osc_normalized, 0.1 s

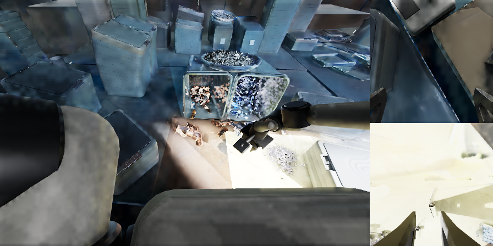R 387 -208 27, -1 -1 -100, 81 58 -1, 25. L 194 480 301, -21 -31 -93, -82 58 0, 89. Base. Camera 64 61 531, 68 0 -73, -1 -100 -1

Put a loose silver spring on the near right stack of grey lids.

[0.001, 0.000, -0.014, 0.000, 0.000, 0.000, 0.42, 0.000, 0.000, 0.000, 0.000, 0.000, 0.000, -0.98, 0.000, 0.000, 0.000]
